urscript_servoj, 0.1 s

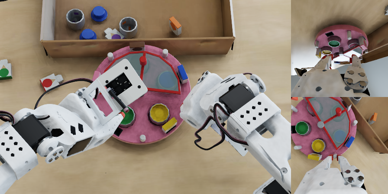R joints -38 -34 39 55 -71, 173 -87 51, 40 21 -89, 74 -64 18, 8. L joints 46 -38 44 39 80, 154 27 75, 46 -52 -72, 84 52 16, 37. Camera -120 -2 700, 42 -3 -91, -4 -100 1
servoj([-0.6689, -0.5999, 0.6810, 0.9571, -1.2330]) # right
rq_move(238) # right
servoj([0.8114, -0.6631, 0.7598, 0.6805, 1.3977]) # left
rq_move(174) # left

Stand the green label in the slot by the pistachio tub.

servoj([-0.6857, -0.6011, 0.6840, 0.9573, -1.2310]) # right
rq_move(255) # right
servoj([0.6238, -0.9136, 0.9378, 0.6888, 1.4919]) # left
rq_move(176) # left
